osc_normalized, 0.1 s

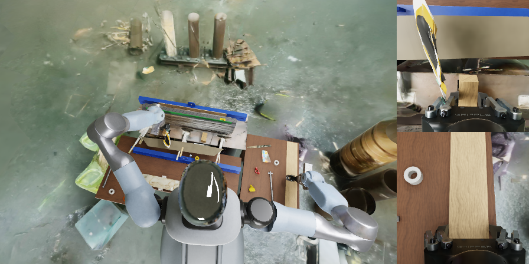R 282 -581 431, 26 -5 -96, -18 -98 0, 72. L 549 262 561, 20 -4 -98, 17 99 0, 32. Camera -101 0 1794, 46 3 -88, 4 -100 -2

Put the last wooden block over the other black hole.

[0.000, 0.000, 0.000, 0.000, 0.000, 0.000, 0.40, 0.018, -0.008, -0.010, 0.000, 0.000, 0.000, 1.00]
